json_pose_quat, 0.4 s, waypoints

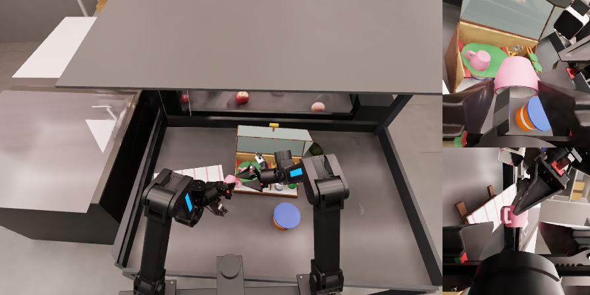R 389 -45 308, 12 90 -41, 2 41 91, 71. L 386 6 285, 60 -71 -38, -43 -68 59, 50. Camera -84 30 1219, 57 0 -82, -3 -100 -2
{"right": {"position": [0.389, -0.045, 0.308], "rotation": [0.045, 0.044, 0.838, 0.542], "gripper": 0.071}, "left": {"position": [0.386, 0.006, 0.285], "rotation": [0.392, 0.827, -0.075, 0.396], "gripper": 0.050}}

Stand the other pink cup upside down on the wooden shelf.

{"right": {"position": [0.394, 0.000, 0.290], "rotation": [0.063, 0.036, 0.835, 0.546], "gripper": 0.072}, "left": {"position": [0.388, 0.006, 0.288], "rotation": [0.394, 0.825, -0.076, 0.399], "gripper": 0.037}}
